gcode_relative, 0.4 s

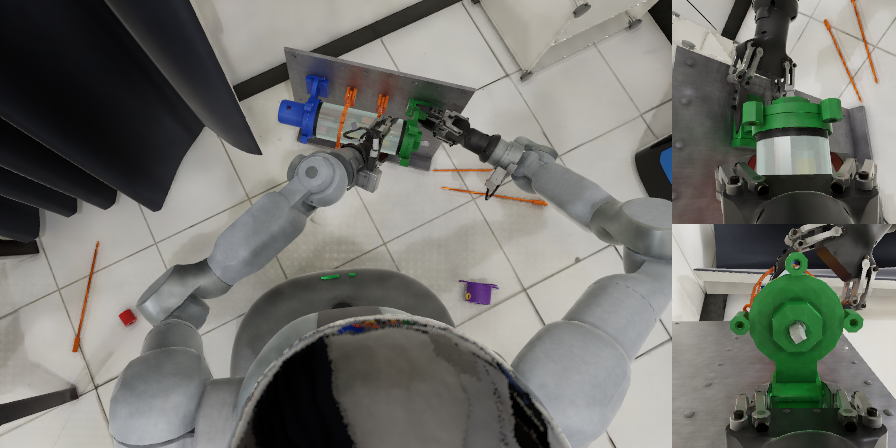R 552 -198 320, 54 84 0, -1 0 100, 54. L 498 -132 319, 52 -56 -64, -67 20 -72, 81. Camera 123 19 1268, 18 -1 -98, -6 -100 0

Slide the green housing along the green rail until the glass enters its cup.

T1 G91 G1 X0.1 Y1.0 Z0.1 A0.0 B-0.2 C0.2 S69.8
T2 G91 G1 X0.0 Y-0.6 Z-0.5 A0.2 B-0.4 C0.1 S96.5
